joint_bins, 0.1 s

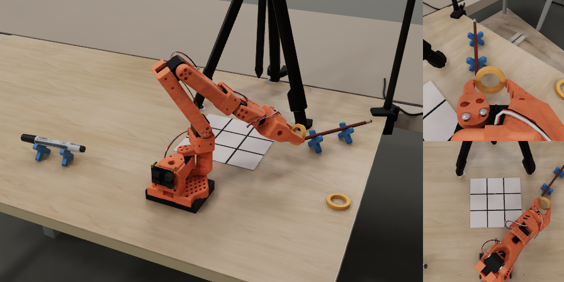R joints 45 -31 75 -9 93, 164 -155 68, 58 -58 -56, -71 -70 -1, 40. Camera -677 -368 565, 78 36 -51, 42 -91 0

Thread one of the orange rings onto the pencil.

124 147 133 90 128 61
